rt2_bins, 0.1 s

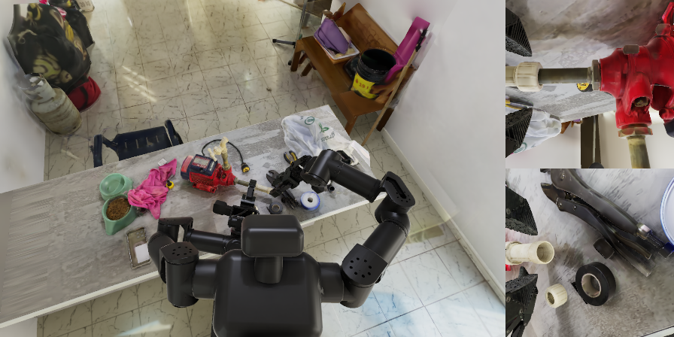R 447 -25 78, 0 58 -81, -95 26 18, 49. L 458 57 78, 87 -13 -47, 45 -15 88, 64. Camera -148 25 1228, 52 3 -85, 3 -100 -1

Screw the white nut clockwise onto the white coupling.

0 128 122 136 128 128 128 119 120 130 132 128 129 129 83
